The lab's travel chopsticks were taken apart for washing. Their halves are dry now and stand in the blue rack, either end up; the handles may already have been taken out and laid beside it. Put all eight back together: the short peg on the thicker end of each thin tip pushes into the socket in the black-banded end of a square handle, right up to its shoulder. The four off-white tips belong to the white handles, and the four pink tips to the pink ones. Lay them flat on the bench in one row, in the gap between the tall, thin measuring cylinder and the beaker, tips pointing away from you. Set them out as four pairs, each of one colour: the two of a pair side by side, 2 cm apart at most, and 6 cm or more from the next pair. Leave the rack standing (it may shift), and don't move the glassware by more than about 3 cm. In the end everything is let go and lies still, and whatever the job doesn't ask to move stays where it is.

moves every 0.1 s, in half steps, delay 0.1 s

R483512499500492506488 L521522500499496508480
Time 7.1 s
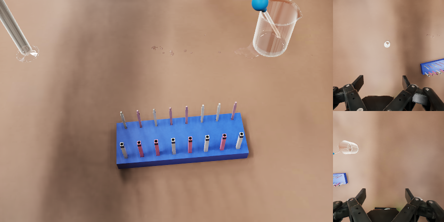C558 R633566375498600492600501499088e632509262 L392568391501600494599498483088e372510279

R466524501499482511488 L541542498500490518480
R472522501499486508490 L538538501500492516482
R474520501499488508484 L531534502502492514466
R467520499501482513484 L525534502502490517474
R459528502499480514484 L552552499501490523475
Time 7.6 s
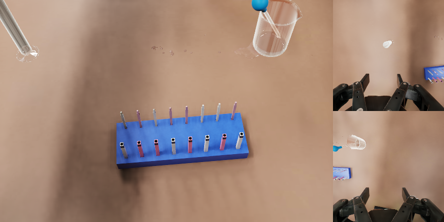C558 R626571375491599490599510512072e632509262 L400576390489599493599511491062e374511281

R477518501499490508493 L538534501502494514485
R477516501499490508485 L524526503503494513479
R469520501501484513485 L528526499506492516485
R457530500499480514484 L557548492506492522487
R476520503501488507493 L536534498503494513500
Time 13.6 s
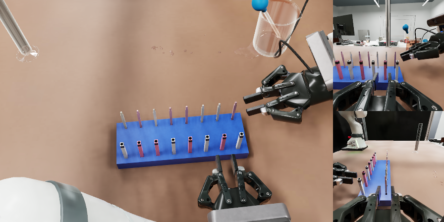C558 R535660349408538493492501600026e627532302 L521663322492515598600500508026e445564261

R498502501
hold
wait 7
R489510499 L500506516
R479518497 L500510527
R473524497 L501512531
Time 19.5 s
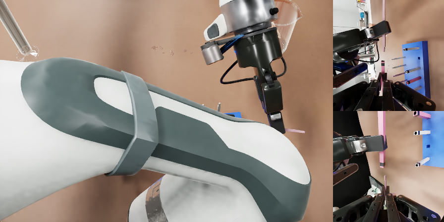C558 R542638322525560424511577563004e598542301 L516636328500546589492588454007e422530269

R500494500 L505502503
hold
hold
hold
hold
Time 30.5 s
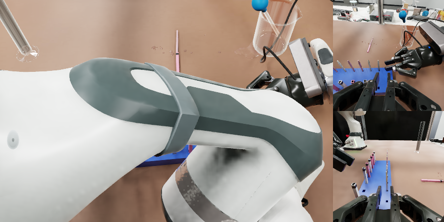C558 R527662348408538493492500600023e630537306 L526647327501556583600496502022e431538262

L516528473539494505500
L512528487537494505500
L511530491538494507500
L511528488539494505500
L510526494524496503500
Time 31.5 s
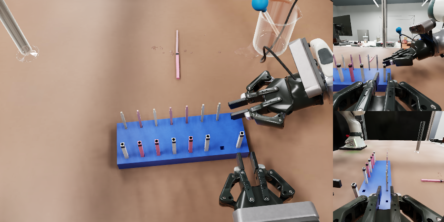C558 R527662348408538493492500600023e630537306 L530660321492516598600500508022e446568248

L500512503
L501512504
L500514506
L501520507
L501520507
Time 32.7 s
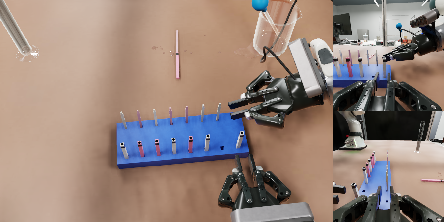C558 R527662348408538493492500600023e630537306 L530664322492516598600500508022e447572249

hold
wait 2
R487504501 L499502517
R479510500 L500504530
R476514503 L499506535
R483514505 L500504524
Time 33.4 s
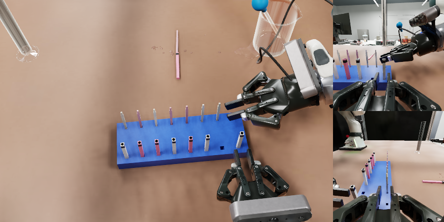C558 R524663348408538493492500600023e629538307 L530665326492516598600500508022e448573250

R488510505500498500500 L501502513
R489508502 L499502511
R487508501 L499502514
R489508502 L500502516
R489508502 L501502513
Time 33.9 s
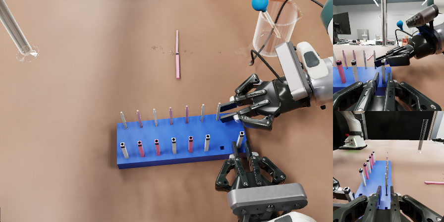C558 R521665348408538492491500600023e627540309 L530665331492516598600500508022e448573252

R491506502 L499502508
R494504502500500500478 L500502503501498502478
R497502503500502500478 L501500502501498502478
R498504501500502500481 L500500500500500500481
R500504500500500500490 L499500498500500500491
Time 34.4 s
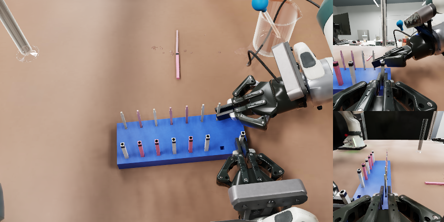C558 R520665348408538492492501600004e626541309 L530666332492515598600501508007e448574253

L499500498499500498494
L499500498500500500494
L499500498500500500494
hold
hold
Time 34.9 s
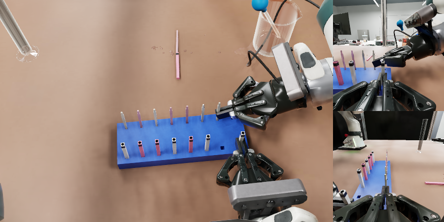C558 R520665348408537492491501600004e626540308 L530666332492516598600501508007e448573253

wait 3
R500478500 L500474500
R500454500 L500450500
R502434499496496490497 L500442500498504510494
R502430499491494481497 L500456500496508520494
R509444486486490472497 L497472500495512528494
R517456474484488469497 L497472503492512534494
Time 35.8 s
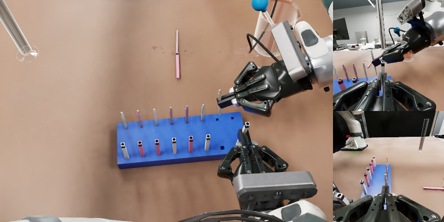C558 R520652348413548486488507599004e624530299 L530655332495517598599514503007e445563253

R533468465482488468497 L493470501492512534494
R538472464481490469497 L489470502492512534494
R540478457481488469497 L482478500494514535494
R538480458482488468497 L479480500492514536494
R538478461482488468497 L476478500491514535494
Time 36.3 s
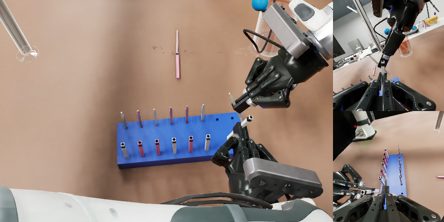C558 R529647339433567469483527595004e621521287 L526648331500523597588546490007e440551254

R539476460484488466497 L477480501492512534494
R538478461482488468497 L476482500494512535494
R535480464482490468497 L476484500494514535494
R532482469481490466497 L476482500492514534494
R530482474482488465497 L474478501492512534494
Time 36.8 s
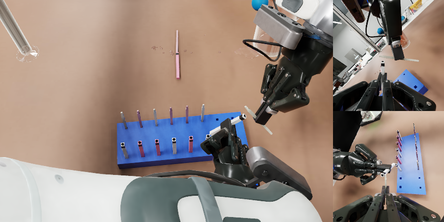C558 R537643330456577454484544588004e619518282 L521644331503529596569568477007e434541256

R524482479482488468497 L477482501491512535494
R521488481482490468497 L477486499491514535494
R521490481482490468497 L477486501492512534494
R518486484484488466497 L480484502494512535494
R514486485484488466497 L486488499492512536494
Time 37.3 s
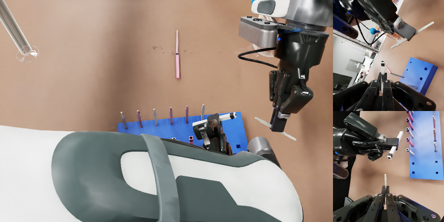C558 R543640324485577439491561579004e615522287 L515639331504536593540585465007e426532258

R512486487482490468497 L487488498491512535494
R503488492481490466497 L494488500492512534494
R497488497481490466497 L503492497492512534494
R490490501484488466497 L511498498492512536494
R491492505484488466497 L516500500492512536494
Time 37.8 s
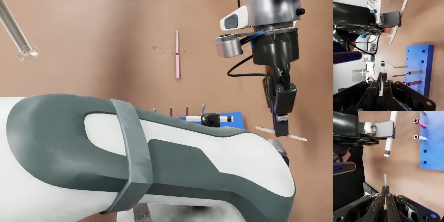C558 R543639321516565426506574567004e606534298 L513636329502544590502590456007e423528260

R490490506489492478497 L518502503494506521494
R488490508495498491497 L517504501497502508494
R498488504 L511502501
R504486499 L504500502
R503492495 L501500504
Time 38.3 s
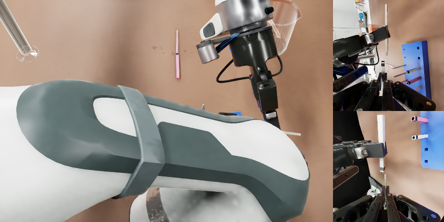C558 R541638323524560424511576564004e599543303 L516637329500547589491588454007e424529261

R503494495
R503494497
R502494499
hold
hold
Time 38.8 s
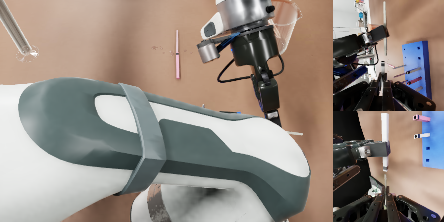C558 R541637322524560424511576563004e599543302 L516637329500547588491588454007e424530261

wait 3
L502502496
L504506489
L505506488
L502502493
hold
hold
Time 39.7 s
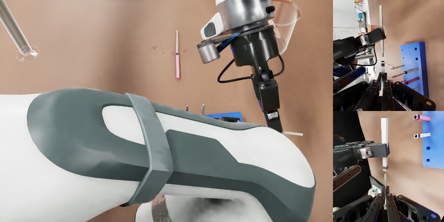C558 R541637322524560424511576563004e599543302 L517638327500547588491588453007e425530260

hold
L504498499
L510498499
L514500498
L513502497
L513502497
L513500497
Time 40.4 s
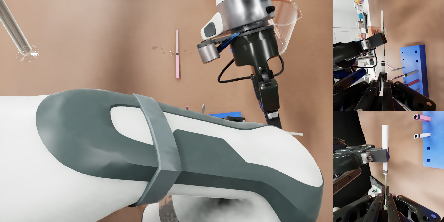C558 R541637322524560424511576563004e599543302 L519637327500547588491588453007e426532260

L514500498
L517500498
L516498497
L514500498
L510500499
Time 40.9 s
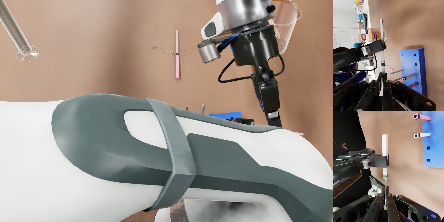C558 R541637322525560424511576563004e599543302 L522638326499547588491588453007e427533260

L508500501
L503500500
L498498501
hold
hold
hold
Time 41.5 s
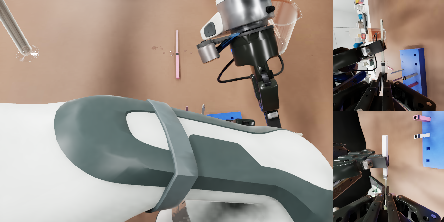C558 R541637322524560424511576564004e599543302 L522638326499547588491588453007e428533260

hold
R501500502499500498519
R501500502499500498519
R494486521501500502518
R492470542504500505508
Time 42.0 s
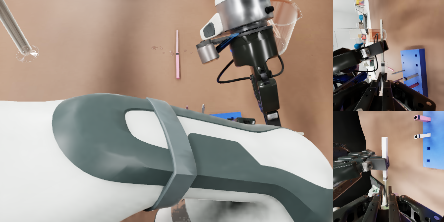C558 R541637322524560423511577563018e600543302 L522637327500547589491588454007e427533260

R504468541508504515500 L472502514495490497494
R518482527510508523500 L447502528489482491494
R522494510509508519500 L450500531491484492494
R523496501509504513500 L457504530488484492494
R517504498508504515500 L453512531486480491494
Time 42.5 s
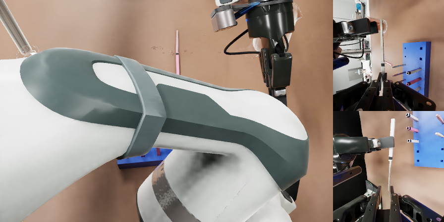C558 R542631330511568427503573569022e607535299 L513638333492553585503585447007e423529264

R521508500509506516500 L451510538486480491494
R521504503509506516500 L455512545488480489494
R508510506509504516500 L460518543488478489494
R504514505508504515500 L468524542488480492494
R505516509508506515500 L471524549486482491494
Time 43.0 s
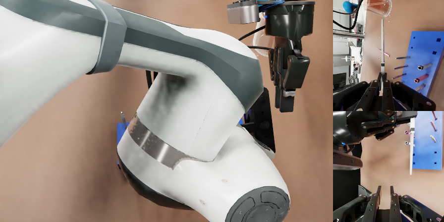C558 R545634331497574433496567574022e612528294 L501642345482563575522577440007e420528270

R499514511509506516500 L473526551486480491494
R495514510509504513500 L474526549488480489494
R494514508508504515500 L477528550488480489494
R491514511509506516500 L477530550486480491494
R492514509509506516500 L477528550486480491494
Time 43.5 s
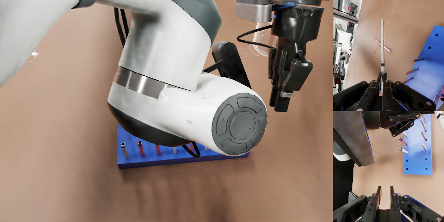C558 R543637334483577439491561579022e615525292 L493648358476573563541567438007e420530278

R491512508509504516500 L478528551486480491494
R487512509509504516500 L477528550486480491494
R488512511508506515500 L480528547486482491494
R489514509508506515500 L478530551485480489494
R486514512510506518500 L477528550485476489494
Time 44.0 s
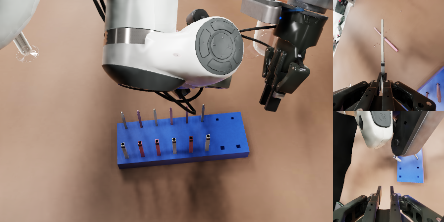C558 R539640337469578445487554583022e618523290 L486655371472583549559555441007e419534287

R489512509509504513500 L483522541488482492494
R488512508509506516500 L485524540485480489494
R482514513511506522500 L483526539482472486494
R483520515513508523500 L478526551481470485494
R482520513511508522500 L482526546480470486494
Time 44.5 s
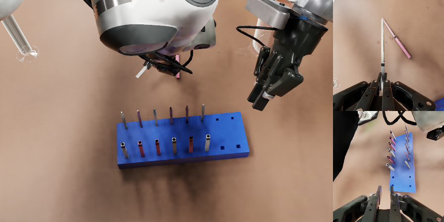C558 R535644340453576455484543589022e620523290 L480662384473591531578539451007e417540297

R476516516513508523500 L490522528478470484494
R479518516513508523500 L491518526478472484494
R482520516513508523500 L491518524481472485494
R479520516513508523500 L493522519481470485494
R481520514513508523500 L501522510480470486494
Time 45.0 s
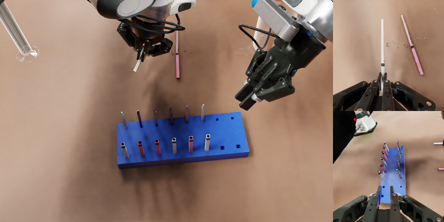C558 R529648344434568467483529594022e622525293 L476667391482598508594519471007e413548308

R481520514514508522500 L501522507478470484494
R482522513514508522500 L503520503480470483494
R482524510513508523500 L503518500481470485494
R485528508513508523500 L503516497484476488494
R488528508513508523500 L506514498485480489494
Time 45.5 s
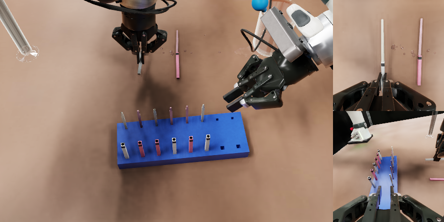C558 R524654347419555479485515598022e626530299 L475672393496599488600503496007e410554315

R488526505513508521500 L506514498492490494494
R490520504510506518500 L504512499
R494516502508504515500 L507508496
R497508503504502507500 L504506499
R497508503505502506500 L501506502
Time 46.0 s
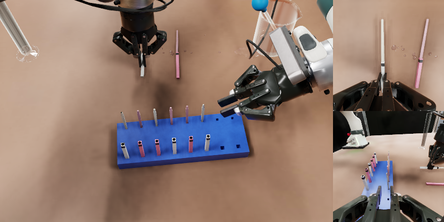C558 R521659348412545487488506599022e631537306 L476674392499599484600501500007e409557317

R496508501507504508500 L501508502
R496516501506504510500 L500510500
R501520502508504512500 L500510500
R500510503505502509500 L501506502
L503502500500500500514
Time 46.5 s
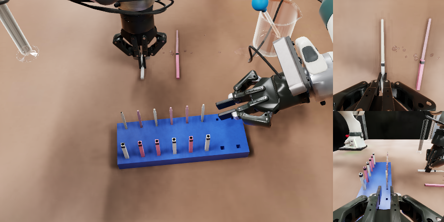C558 R521662348408537492492501600022e634542310 L476676392499599484600501500007e409557318

Re511506504 L503502500500500500507
Re511506504 L502502499500500500506
hold
hold
hold
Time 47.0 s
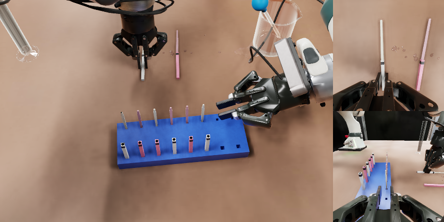C558 R521662348408537492491500600022e636543310 L476676392499599484600501500013e409557317

hold
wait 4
L502464499
L502428496
L504392480511500501500
L508390466523498501500
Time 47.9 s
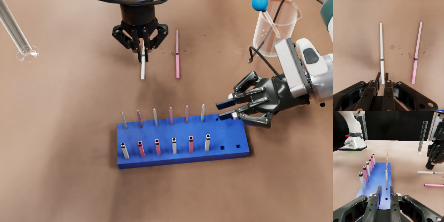C558 R520662348408538492491500600022e636543311 L477666393500599486600500500013e408552314

L521412442534498502509
L526426432540498502509
L526456432534498502507
L520478435525498502500
L519490446524498500500
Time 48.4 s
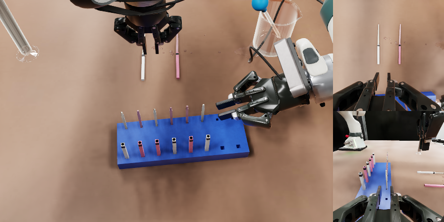C558 R520662348408538492491500600022e636544311 L485645376498599517600501502022e406528294

L511494467517498501500
L512492460517498501500
L517494459521498503500
L527498434525500502500
L514498453517500501500
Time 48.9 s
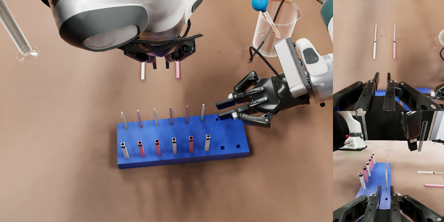C558 R520662348408538492491500600022e636544311 L492645362497594535600502502022e408524284

L509496468517498501500
L515498463521498500500
L533498431525498502500
L517496453517498501500
L507496472517498501500
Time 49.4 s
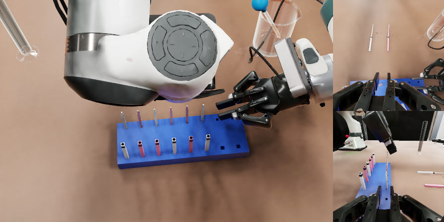C558 R520662348408538492491500600022e636544311 L499644349496586551600502503022e411522275

L514498464521498500500
L528500432525498502500
L518498454518498503500
L516502473518498500500
L518506469524498500500
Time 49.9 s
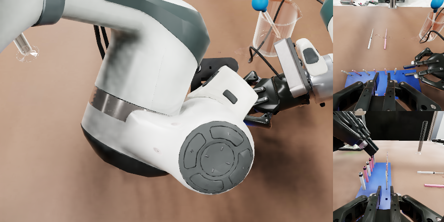C558 R520662348408538492491500600022e636544311 L503644339496577564600502504022e415523268

L525506446527498503500
L528510444531496502500
L525512459535498501500
L521524460540498502500
L520528456540498502500
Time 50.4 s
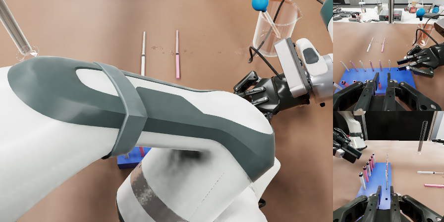C558 R520662348408538492491500600022e636544311 L509647327494557582600502506022e424530259

L517526474538496501500
L512524487538496501500
L511522491540498502500
L511524488540498502500
L506522498525498502500
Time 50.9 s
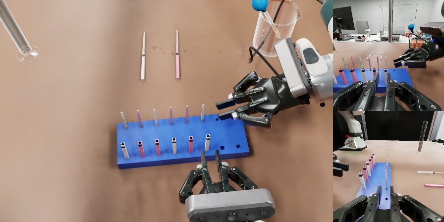C558 R520662348408538492491500600022e636544311 L513655319493520598600501507022e438549247

L505520503511498501500
L501512510
L499510508
L498518507
L499516508
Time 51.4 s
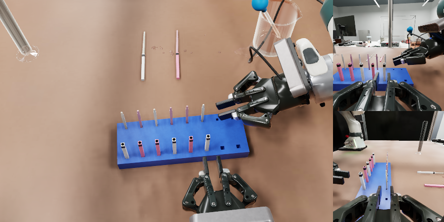C558 R520662348408538492491500600022e636544311 L514660319492515599600501508022e443558244

L499506508
L498506507
L497508505
L498508504
L500508506
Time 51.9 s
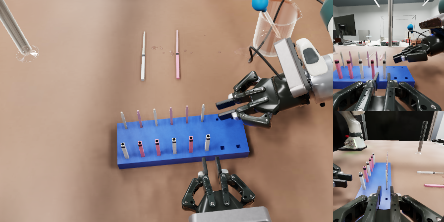C558 R520662348408538492491500600022e636544311 L514663320492515598600501508022e443559245

L501510507
L498508507e502508490
L500502506e501504489
L498496501
L497496500
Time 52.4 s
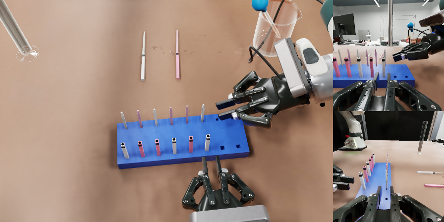C558 R520662348408538492491500600022e636544311 L514664321492515599600500508022e444561244

L494498502
L494498502
hold
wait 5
R484504500 L499502520
R473508500 L499506535
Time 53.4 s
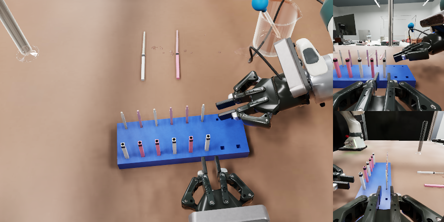C558 R520662348408537492491500600022e636544311 L513664322492515598600501508022e444561244

R467512499 L500510543
R482508500 L503508524
R486504502 L503504513
R486506502 L505504509
R480508499 L502504514
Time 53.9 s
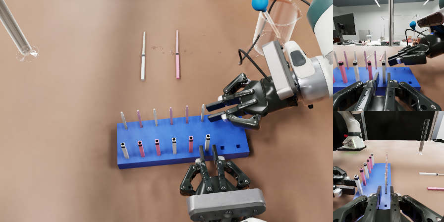C558 R514664348408537491491500600022e633547313 L513665329491515598600501509022e444561246

R483508499 L502506514
R490504501e502512506 L504504510
R490504501e504512507 L504504505499500498478
R489506499 L503504503499500498478
R489504499 L503504503499500498481e501506492
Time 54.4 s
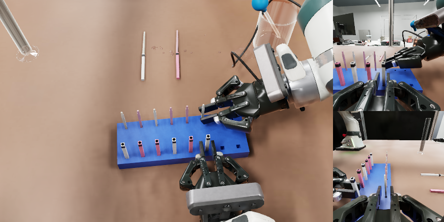C558 R511665347408537492491500600022e632550314 L512665331491516598600501509014e444562247

R492502499500500500478 L501504502500500500491e502506490
R497502500500502500478 L502504499500500500494
R501502502500502500481 L500504500502500499494
R500500500500500500490 L501504502499500498494
L501504502
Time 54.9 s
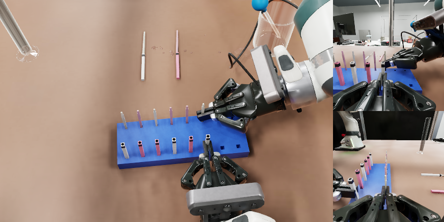C558 R510666347408537492492501600004e632550315 L513665331491515598600500509006e444562246

L501504502
L501504502
L500504500
L500504500
L500504500
L500504500
L500504500
L500504500
L500504500
L500504500
L500504500
L500504500
R500476500 L500478500
R500452500 L500454500
R503432497496498490496 L500442500498504510494
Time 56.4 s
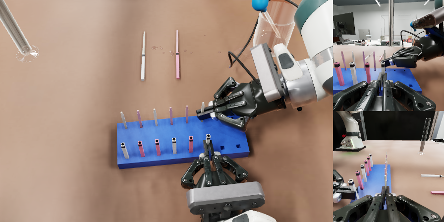C558 R510663348408537492491501600004e631548313 L513663331491516598600500509006e444561246

R506430495490494480496 L500450500499508520494
R523444480486488469496 L497468500495512528494
R537458470484488466496 L497470500495514534494
R555478460482488468496 L499464498494514535494
R561482460482488471496 L497464500495512534494
